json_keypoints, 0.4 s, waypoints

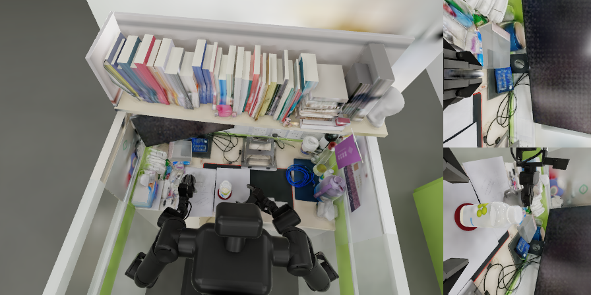R 327 -42 140, 45 79 -42, 87 -50 0, 106. L 400 261 117, 97 0 -25, 0 -100 -1, 15. Camera -101 50 1435, 48 3 -88, 9 -100 2
{"right": {"points": [272.6, -136.2, 190.0, 272.4, -10.3, 140.2, 381.3, -72.7, 140.1]}, "left": {"points": [284.4, 261.0, 147.9, 400.4, 243.7, 117.1, 400.5, 278.3, 117.4]}}

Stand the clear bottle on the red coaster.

{"right": {"points": [257.9, -185.9, 204.5, 257.2, -59.9, 154.3, 366.8, -122.8, 154.1]}, "left": {"points": [284.6, 261.3, 147.2, 400.6, 236.0, 116.5, 400.7, 286.7, 116.9]}}
